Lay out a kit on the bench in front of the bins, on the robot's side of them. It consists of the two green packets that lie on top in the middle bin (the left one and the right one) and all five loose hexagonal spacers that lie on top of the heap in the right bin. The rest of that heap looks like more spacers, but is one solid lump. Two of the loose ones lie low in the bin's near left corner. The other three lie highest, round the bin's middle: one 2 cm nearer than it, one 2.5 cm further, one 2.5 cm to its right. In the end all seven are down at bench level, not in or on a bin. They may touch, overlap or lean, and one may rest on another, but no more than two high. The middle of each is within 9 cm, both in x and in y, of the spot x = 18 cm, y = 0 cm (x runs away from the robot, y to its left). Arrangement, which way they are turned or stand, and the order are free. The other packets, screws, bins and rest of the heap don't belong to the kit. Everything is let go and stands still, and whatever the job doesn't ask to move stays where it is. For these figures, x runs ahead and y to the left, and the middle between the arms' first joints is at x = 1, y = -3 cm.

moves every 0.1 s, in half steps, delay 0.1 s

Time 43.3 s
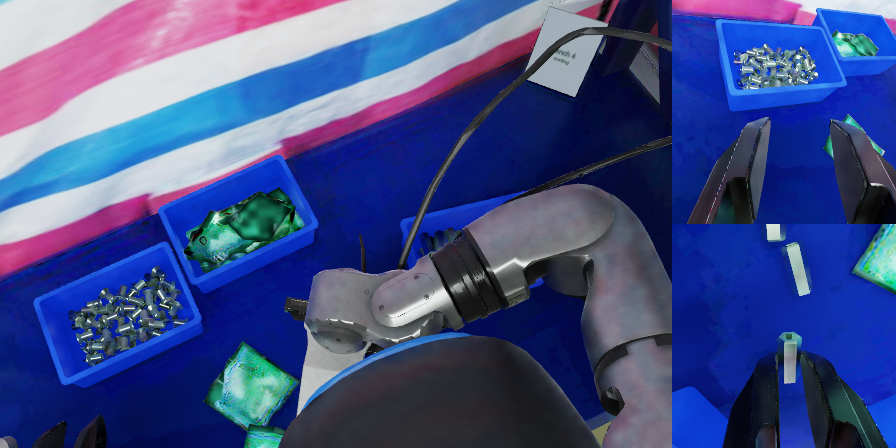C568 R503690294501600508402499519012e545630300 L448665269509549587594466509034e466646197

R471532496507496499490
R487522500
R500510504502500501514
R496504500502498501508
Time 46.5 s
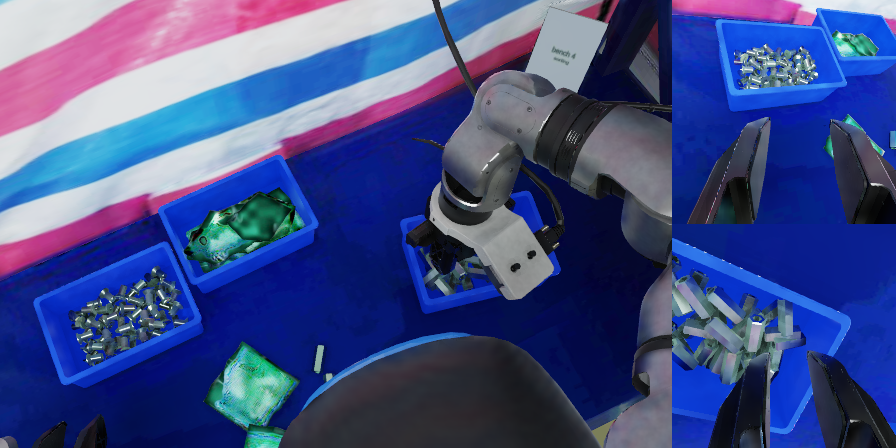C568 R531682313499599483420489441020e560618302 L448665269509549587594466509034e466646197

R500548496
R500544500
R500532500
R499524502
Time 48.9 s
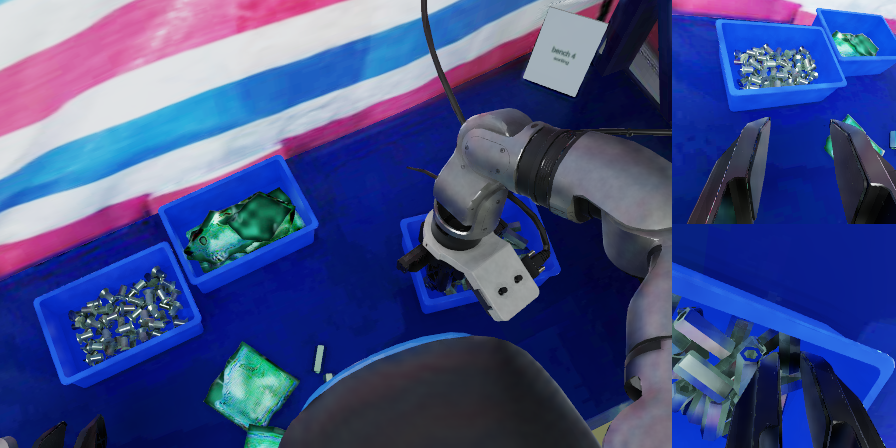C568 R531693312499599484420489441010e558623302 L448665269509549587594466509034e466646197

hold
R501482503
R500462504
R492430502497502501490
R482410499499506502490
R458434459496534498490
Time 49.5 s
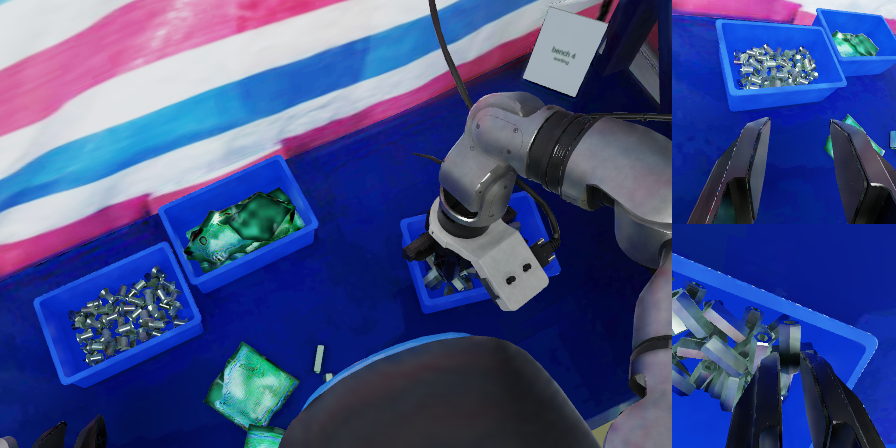C568 R532686313500599484419491442010e560619302 L448665269509549587594466509034e466646197

R436466420494558494490
R425504396489576492490
R428520398490578490490
R434542412494574490490
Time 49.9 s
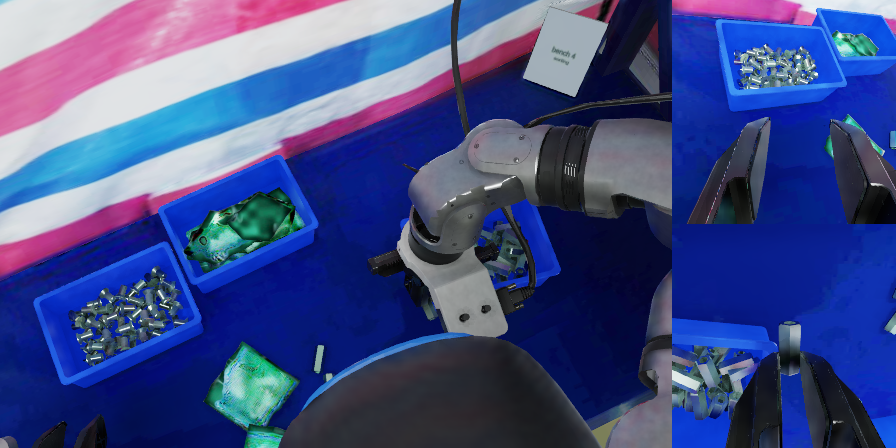C568 R523681301499598482405494471010e561615302 L448665269509549587594466509034e466646197

R437558418497570489490
R448564440500558491490
R457560458503546495490
R475540484505528498490
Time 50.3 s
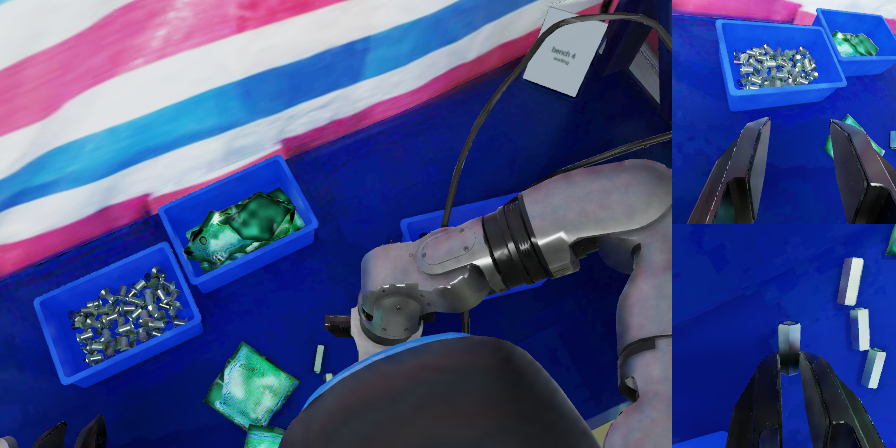C568 R514692286499598479400500508010e555624302 L448665269509549587594466509034e466646197

R485524499504514500490
R491508509504504502514
R489502503503500504510
R491498500502498505507
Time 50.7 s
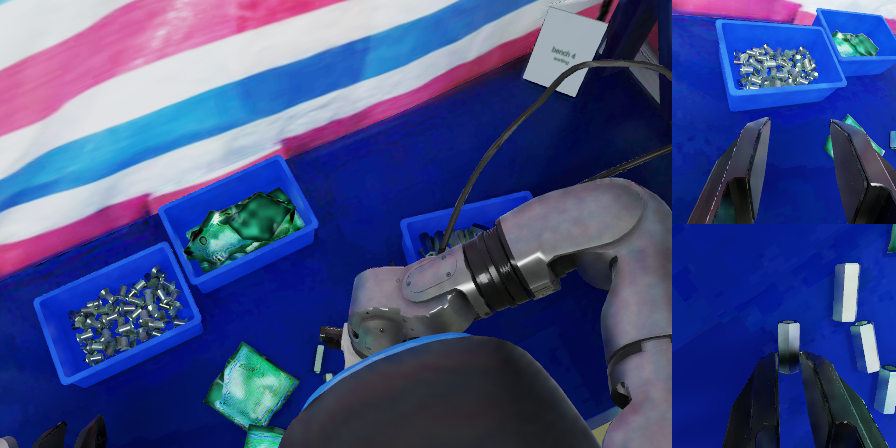C568 R512697285499598480402502517016e552628301 L448665269509549587594466509034e466646197

R491498500
R491496500
R491496500
R493496501
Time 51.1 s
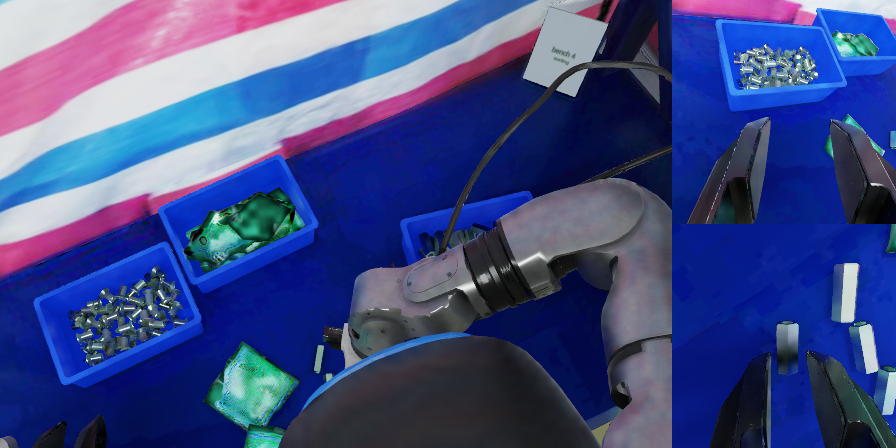C568 R512697285498598480401501517019e552628301 L448665269509549587594466509034e466646197

R493496501
R494498499
R496498500
hold
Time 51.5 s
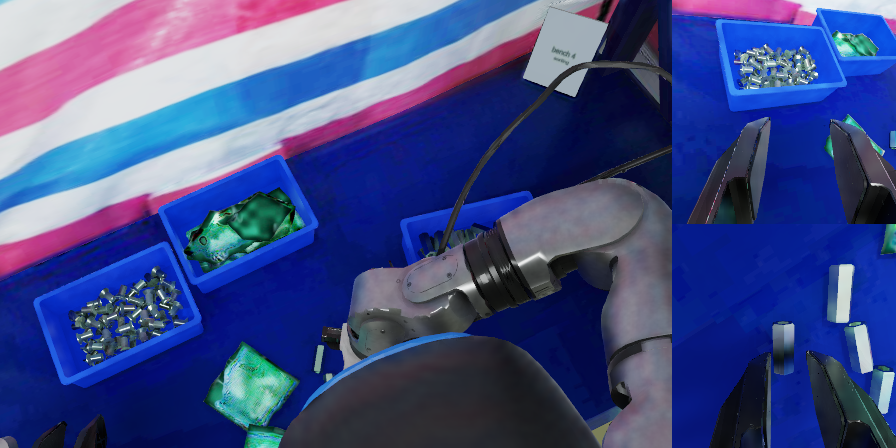C568 R511696285497598480401500517019e552628301 L448665269509549587594466509034e466646197

R503474506498504499500
R507450513498510499500
R526432537495532502500
R542430557491552504500
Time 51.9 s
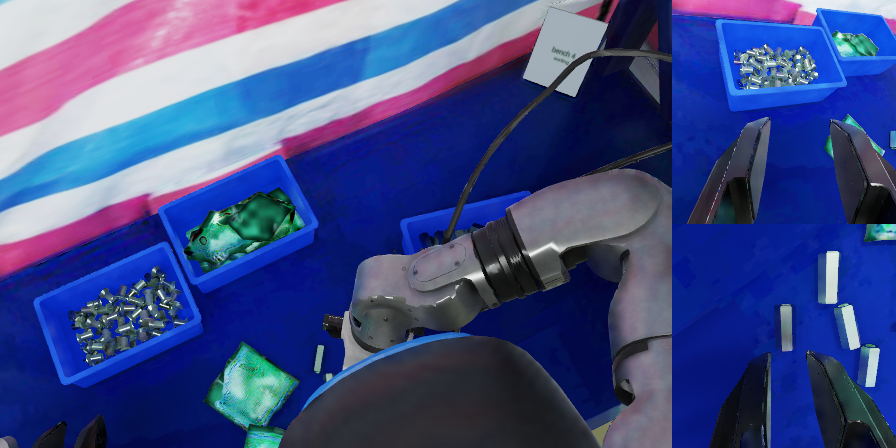C568 R512691287495598481402500521019e555625301 L448665269509549587594466509034e466646197

R549440570487564507500
R545452568486564509500
R543470568486564509505
R542482573486568509505
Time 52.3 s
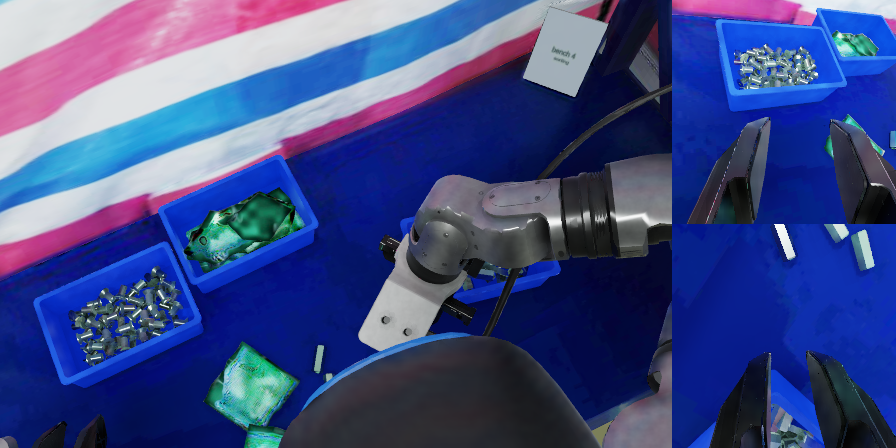C568 R522682300486597480417499556020e568617300 L448665269509549587594466509034e466646197

R541496572489564508506
R542504573491560509500
R533510561494540506500
R526514548496524503500
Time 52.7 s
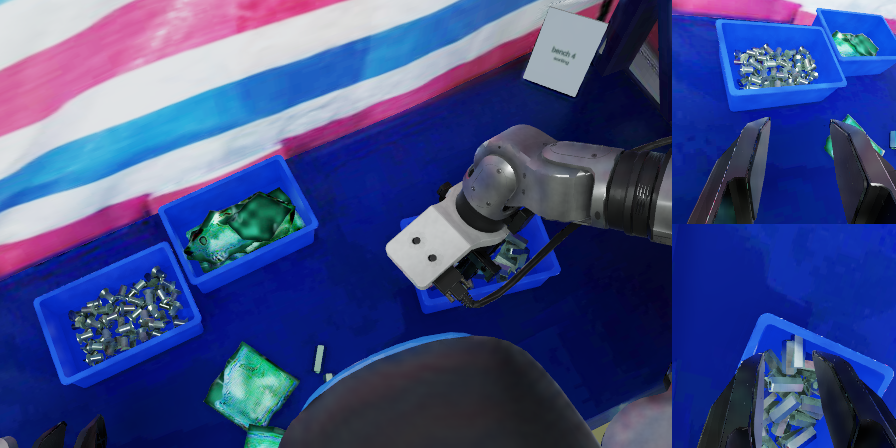C568 R529681312475595481441501581026e574616297 L448665269509549587594466509034e466646197

R516510529499512502500
R509504512499506502500
R506500506
R504498505
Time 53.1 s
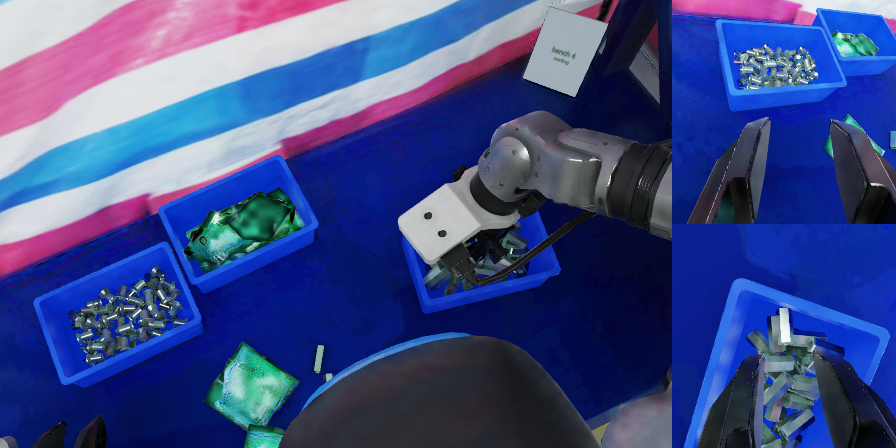C568 R531683316473595482446501584026e574618297 L448665269509549587594466509034e466646197

R504500505
R504500505
R505500503
hold
hold
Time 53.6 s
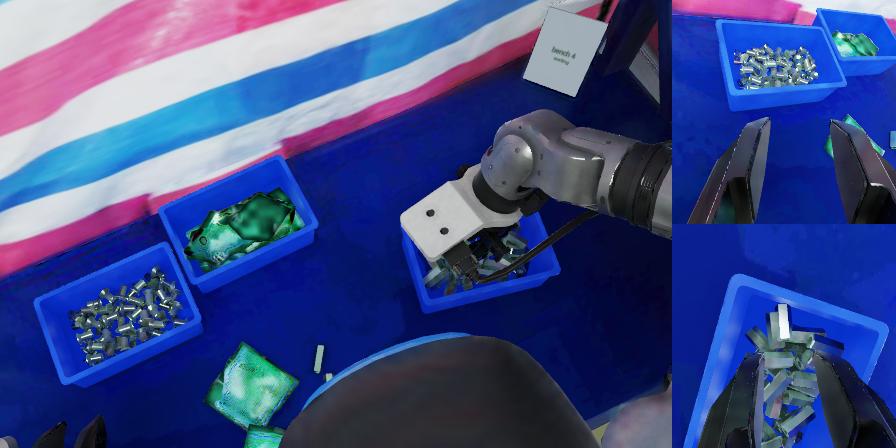C568 R531683316473594482448501585026e574618297 L448665269509549587594466509034e466646197

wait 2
R494520499500496500500
R488542496500492500500
R488550496501494498500
R494548494
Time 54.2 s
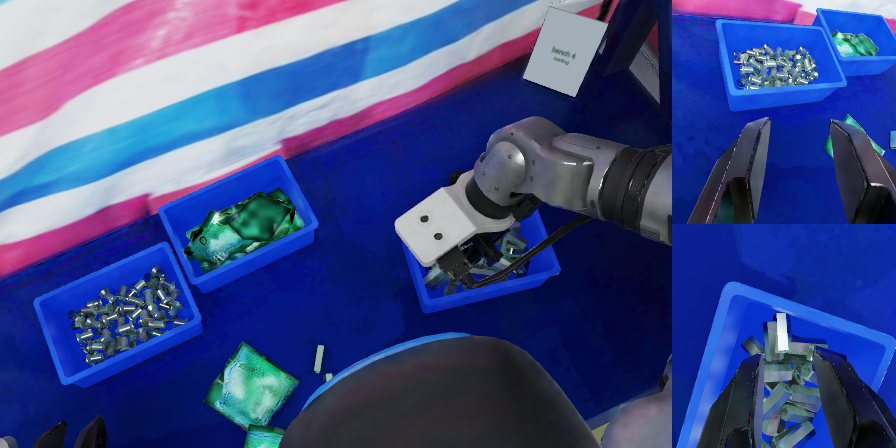C568 R530687315472594481446501584026e573620297 L448665269509549587594466509034e466646197

R496536495
R497528496
R499518497
R499512497
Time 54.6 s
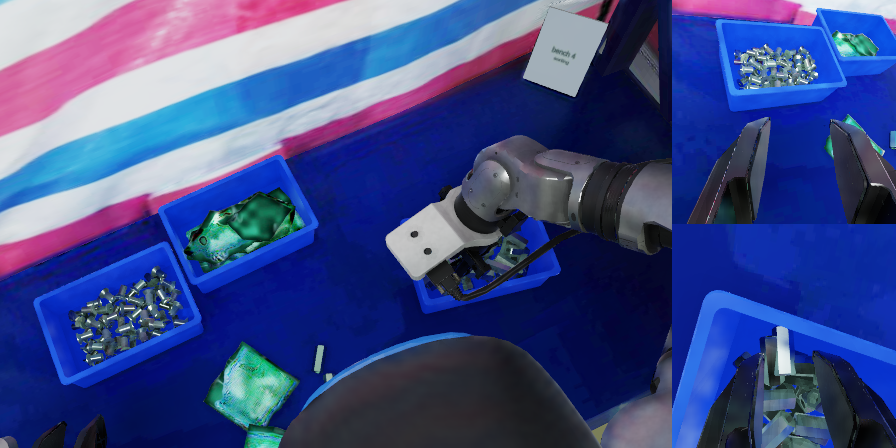C568 R528693315472594481446501584026e571624298 L448665269509549587594466509034e466646197

R500508496501498498492
R502506496499498497492
R502504496499498497476
R502504496499498497480
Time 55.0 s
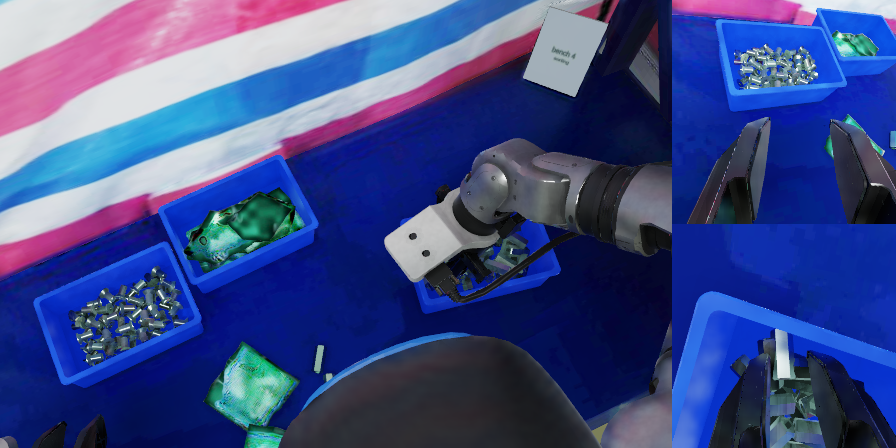C568 R528693315472594481446501584016e570624298 L448665269509549587594466509034e466646197

R500504496501496498488
R501504498501498498488
R503504499501498498488
R503504499
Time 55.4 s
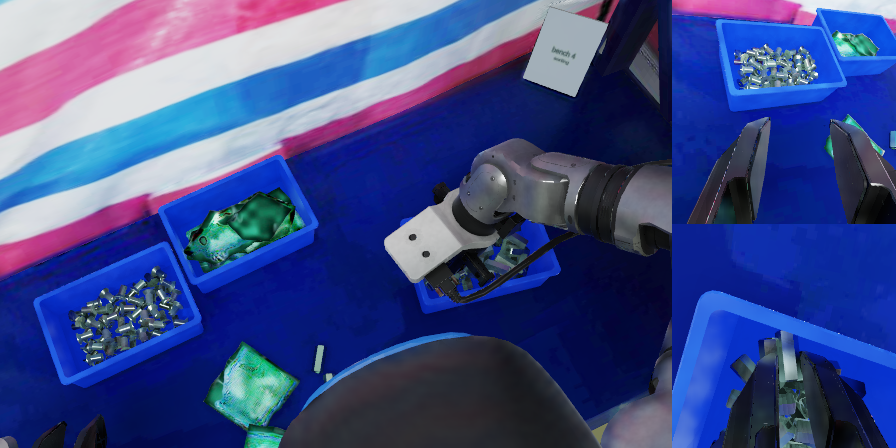C568 R528693315473594481445501584012e570624298 L448665269509549587594466509034e466646197

R503502499
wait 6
R504482500
R505462498
R507428499
R500400500
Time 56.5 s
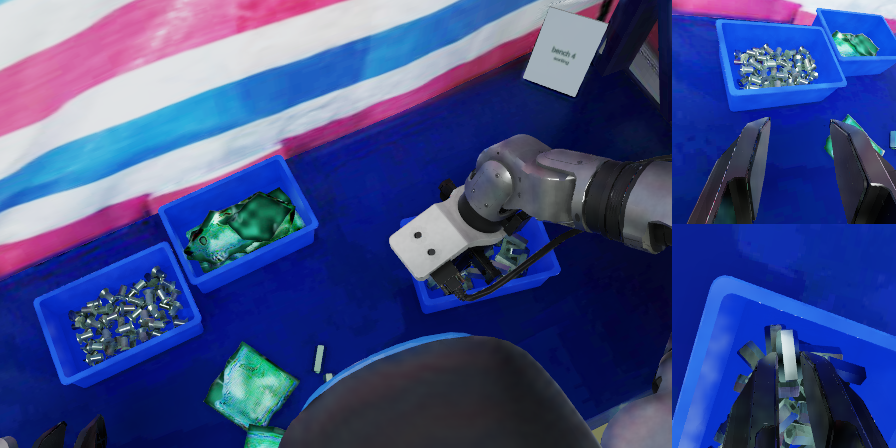C568 R530690315475595482446501584012e571622297 L448665269509549587594466509034e466646197

R466414470493498512490
R435442435488496518490
R413484412484494521490
R407506411486496522490
